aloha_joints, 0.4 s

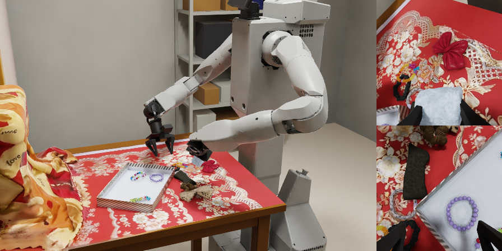R joints -38 -32 58 93 1 -24 64, 522 39 112, -8 61 -79, 97 24 8, 79. L joints 49 65 -80 -105 17 -33 60, 385 161 137, -38 -71 -59, -66 65 -36, 31. Camera 1008 1700 875, -32 -88 -34, -94 34 0
[0.852, 1.139, -1.394, -1.826, 0.293, -0.581, 1.052, 0.34, -0.662, -0.565, 1.011, 1.622, 0.009, -0.410, 1.121, 0.87]

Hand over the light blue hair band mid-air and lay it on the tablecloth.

[0.776, 1.090, -1.333, -1.730, 0.560, -0.607, 1.054, 0.00, -0.532, -0.625, 0.894, 1.701, -0.136, -0.344, 1.053, 0.89]
